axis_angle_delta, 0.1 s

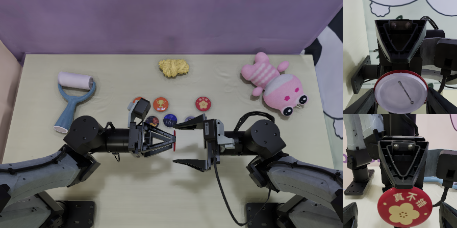R 170 -22 182, -1 100 -1, 100 1 -1, 79. L 175 0 183, 0 -100 -2, 2 -2 100, 49. Camera 63 -12 744, 30 1 -95, 1 -100 -1

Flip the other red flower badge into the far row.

right position: 0.5 0.3 0.1; rotation: 0.25 -0.04 -0.97 0.7; gripper: 8.0
left position: 0.0 0.0 0.0; rotation: -0.27 0.96 0.02 0.1; gripper: 4.4
